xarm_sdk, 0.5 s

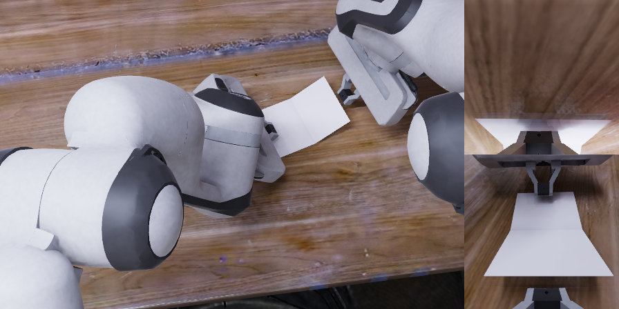R 619 -236 37, -15 48 -86, 96 28 -1, 0. L 577 -90 19, 18 -68 -71, 96 27 -1, 0. Camera 4 60 1142, 43 -6 -90, -14 -99 0
right.set_servo_cartesian([619.4, -236.0, 37.1, -179.2, -30.5, 105.8])
right.set_gripper_position(0)
left.set_servo_cartesian([576.5, -89.7, 18.9, -179.5, 44.7, 106.0])
left.set_gripper_position(0)

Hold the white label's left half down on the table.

right.set_servo_cartesian([620.3, -233.3, 29.9, -180.0, -29.9, 105.5])
left.set_servo_cartesian([580.1, -90.1, 11.0, -179.4, 44.9, 106.2])
